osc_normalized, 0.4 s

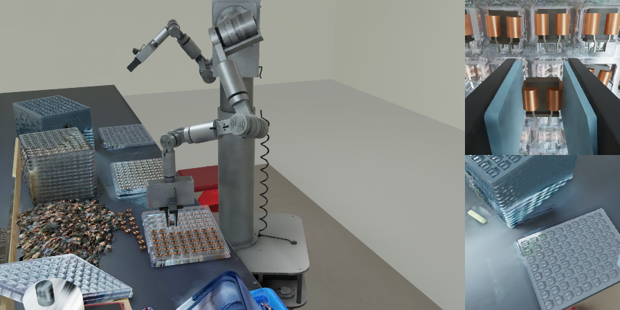R 527 -415 404, 72 -3 -69, -1 -100 3, 82. L 212 534 61, 0 1 -100, 96 29 0, 18. Base. Camera -59 2133 885, 4 -94 -34, -100 -4 0

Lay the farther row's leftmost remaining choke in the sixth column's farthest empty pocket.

[0.000, 0.000, 0.000, 0.000, 0.000, 0.000, -1.00, 0.004, 0.013, -0.023, 0.004, -0.001, 0.005, 0.66, 0.000, 0.000, 0.000]
